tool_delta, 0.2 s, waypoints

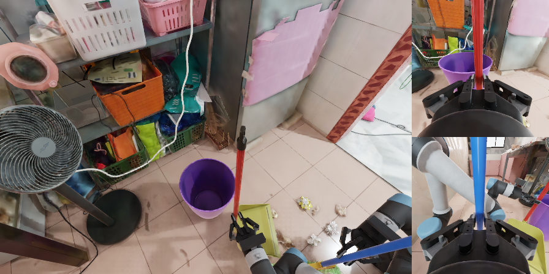R 471 794 95, -76 37 -53, -56 1 83, 19. L 120 868 254, -29 28 92, 95 -6 32, 19. Camera 1205, -1 78 63, 100 1 0

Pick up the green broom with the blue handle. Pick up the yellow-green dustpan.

R501501499500500500482 L500500500500500500481
